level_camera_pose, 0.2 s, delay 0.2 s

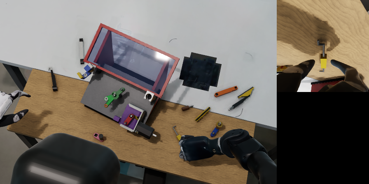R 169 1288 374, -21 86 46, -88 4 -47, 28, tips 1 88 168, 1 138 181, -12 97 120, -32 101 120, -51 103 119. L -344 1099 459, 65 68 34, 18 -57 80, 39, tips -13 106 157, -14 165 162, 5 116 106, 20 117 104, 41 119 105. Camera 1315, 0 91 41, 100 0 0
R542822344479586546412504453028t500500500i500500500m500500500r500500500l500500500 L414775365565568534518443580039t500500500i500500500m500500500r500500500l500500500

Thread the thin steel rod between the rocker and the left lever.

R541823345478586547412503453026
